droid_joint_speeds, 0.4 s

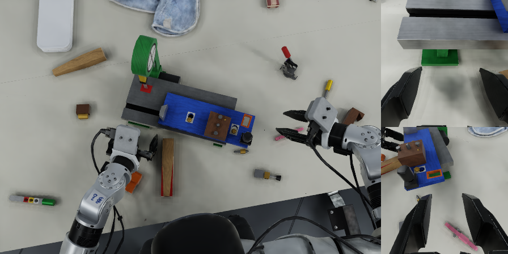R joints 13 -81 -15 0 64 10 56, 258 -240 112, 54 69 -48, 74 -66 -12, 35. L joints -27 37 -17 -24 -46 53 9, 324 77 25, 72 -43 -55, -49 -87 3, 71. Camera 81 8 926, 25 -5 -97, -21 -98 0

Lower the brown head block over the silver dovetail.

[-0.01, -0.01, 0.01, 0.02, 0.02, 0.02, 0.01, 0.56, 0.00, 0.00, 0.00, 0.01, 0.00, -0.01, 0.00, 0.12]
